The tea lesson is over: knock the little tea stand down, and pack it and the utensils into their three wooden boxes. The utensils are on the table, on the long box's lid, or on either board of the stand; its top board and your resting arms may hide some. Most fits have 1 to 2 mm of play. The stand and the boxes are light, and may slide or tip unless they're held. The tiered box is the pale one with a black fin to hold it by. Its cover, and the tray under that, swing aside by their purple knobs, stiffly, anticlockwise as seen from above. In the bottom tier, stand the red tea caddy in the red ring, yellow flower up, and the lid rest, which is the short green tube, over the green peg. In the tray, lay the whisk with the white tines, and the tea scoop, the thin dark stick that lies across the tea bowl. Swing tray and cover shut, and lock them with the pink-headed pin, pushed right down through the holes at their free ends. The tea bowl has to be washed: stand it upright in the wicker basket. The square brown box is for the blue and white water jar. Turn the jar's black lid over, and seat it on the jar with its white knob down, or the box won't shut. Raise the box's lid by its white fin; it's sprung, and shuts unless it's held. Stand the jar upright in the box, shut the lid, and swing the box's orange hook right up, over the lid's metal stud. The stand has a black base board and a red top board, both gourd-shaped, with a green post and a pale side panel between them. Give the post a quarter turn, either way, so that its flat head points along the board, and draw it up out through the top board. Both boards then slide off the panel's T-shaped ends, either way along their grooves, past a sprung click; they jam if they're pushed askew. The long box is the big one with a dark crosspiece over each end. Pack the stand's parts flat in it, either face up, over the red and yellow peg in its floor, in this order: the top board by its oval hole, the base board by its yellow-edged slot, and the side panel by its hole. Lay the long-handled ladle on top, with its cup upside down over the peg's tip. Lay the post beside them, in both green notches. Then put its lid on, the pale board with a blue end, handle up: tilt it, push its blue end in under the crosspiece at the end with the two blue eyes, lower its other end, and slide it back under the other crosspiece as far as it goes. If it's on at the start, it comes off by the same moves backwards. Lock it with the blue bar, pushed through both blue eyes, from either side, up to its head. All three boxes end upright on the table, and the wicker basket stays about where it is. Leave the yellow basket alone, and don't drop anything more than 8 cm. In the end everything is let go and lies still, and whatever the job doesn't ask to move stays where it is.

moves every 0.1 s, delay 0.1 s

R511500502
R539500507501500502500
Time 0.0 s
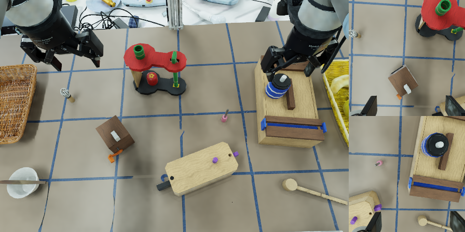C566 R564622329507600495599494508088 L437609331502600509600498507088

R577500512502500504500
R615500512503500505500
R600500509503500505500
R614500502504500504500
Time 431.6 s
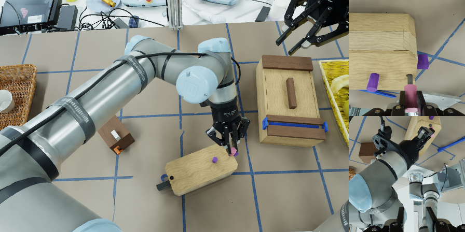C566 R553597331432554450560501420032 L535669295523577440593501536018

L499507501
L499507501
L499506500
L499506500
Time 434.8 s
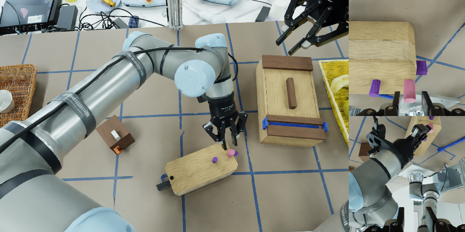C566 R553597331432554450560501420032 L534668299523576440593501536032

L498498502
L499499502
hold
hold
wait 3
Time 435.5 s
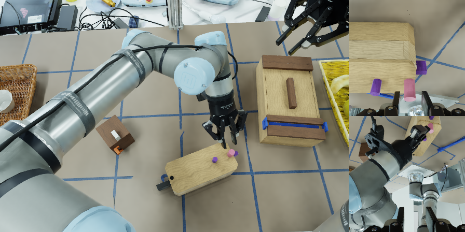C566 R553597331432554450560501420032 L533668299523577440593501536032

L498498502502501499500
L492489510506503495500
L483476522512505490500
L472459534520509484500
L460443546528512479500
L448429554536516476500
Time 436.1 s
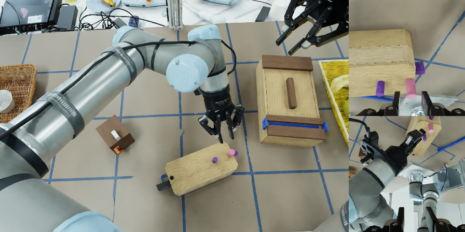C566 R553597331432554450560501420032 L530663304526580446594491532032

L437417558544519476500
L428409558549521477500
L442428543539517484500
L438425539542517487500
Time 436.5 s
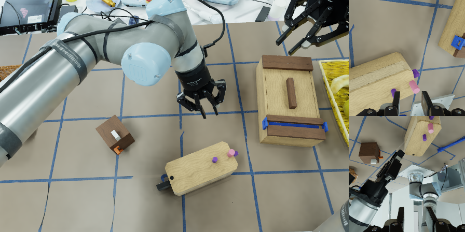C566 R553597331432554450560501420032 L516645318537588469593464510032

L435424534543518490500
L429419532546519493500
L428418527547519496500
L432424520544517499500
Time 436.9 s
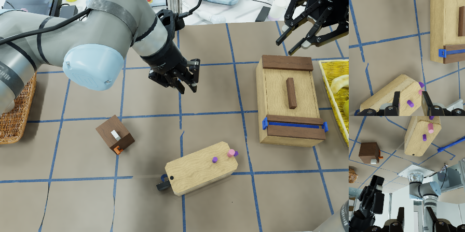C566 R553597331432554450560501420032 L500627327543590496588457482032

L442436513538514501500
L456452508528510502500
L471469504519507502500
L483482502511504502500
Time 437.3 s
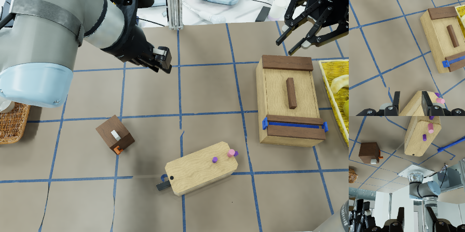C566 R553597331432554450560501420032 L486611331544588519585467459032

L492491500506502501500
L496496500
L498498499
hold
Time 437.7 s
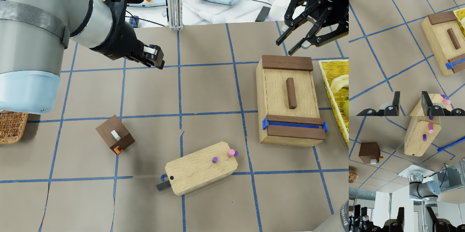C566 R553597331432554450560501420032 L483608331544587524584471454032

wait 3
R498501499501499500500
R493506496502496500500
R486513491505492500500
R476522484508487499500
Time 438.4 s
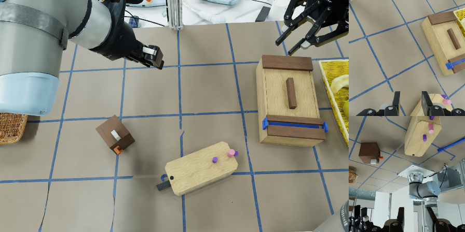C566 R552597331432554450560501420032 L483607331544587525584471454032

R466532477512481499500
R456542469515476499500
R448552460518471499500
R442560452521466500500
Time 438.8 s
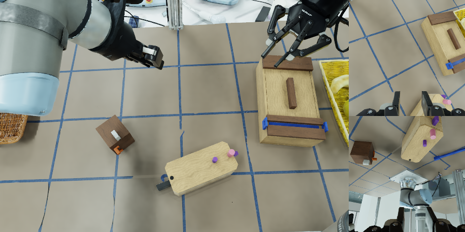C566 R545604326440559446571507430032 L483607331544587525584471454032

R438568443523461500500
R437575434525457501500
R437580425527454502500
R439584416528451502500
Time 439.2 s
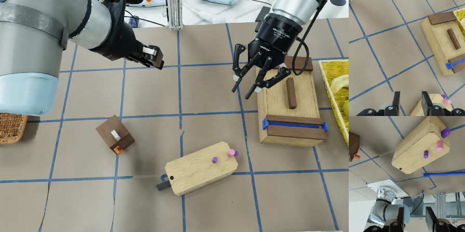C566 R530620313458570442589518457032 L483607331544587525584471454032

R455565434522462502500
R458567428522461503500
R462570422522459503500
R464576411524454504500
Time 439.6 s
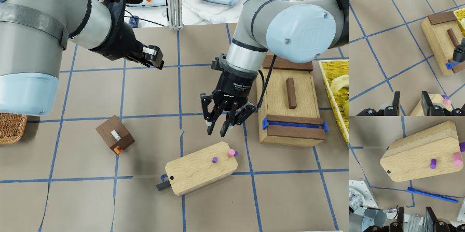C566 R517638296477581446597525496032 L483607331544587525584471454032

R468581402526450505500
R478563422520461504500
R484563420521460505500
R491562418521460505500
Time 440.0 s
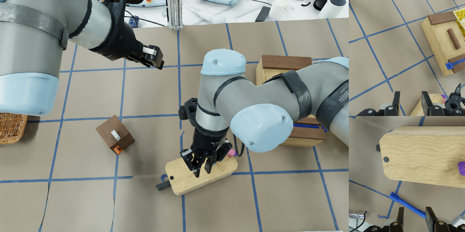C566 R510656274492590457590525536032 L483607331544587525584471454032

R496565411522457506500
R503566407523455506500
R509563408523455506500
R515559413522457506500
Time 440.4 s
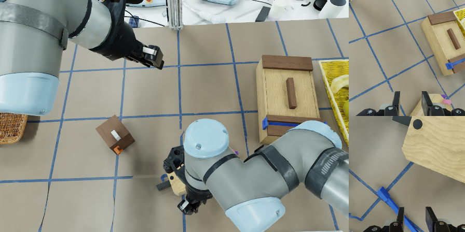C566 R508671254500596472570520569032 L483607331544587525584471454032

R520553421520460506500
R523546430518464506500
R524539439515469505500
R523532450513474505500
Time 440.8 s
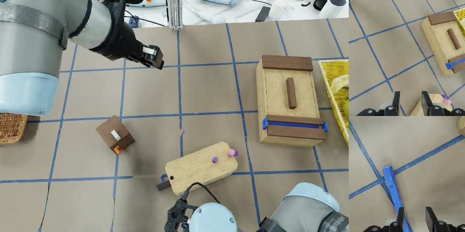C566 R512684234502599490542509590032 L483607331544587525584471454032

R520525461510479504500
R516518472508485503500
R511511482505490502500
R506506490503494501500
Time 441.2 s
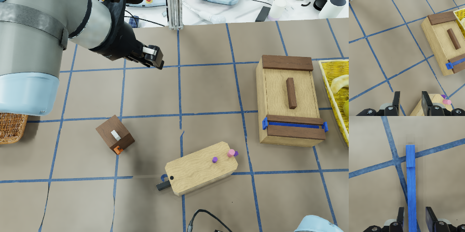C566 R517691224499600499524501597032 L483607331544587525584471454032

R503503495501497500500
R502502498
hold
hold
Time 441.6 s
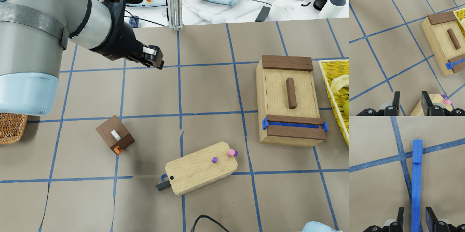C566 R518692222499600501521500598032 L483607331544587525584471454032

hold
R501506500500500500491
R500512500500500500491
R500518501500500500491
R499517501
R500519501
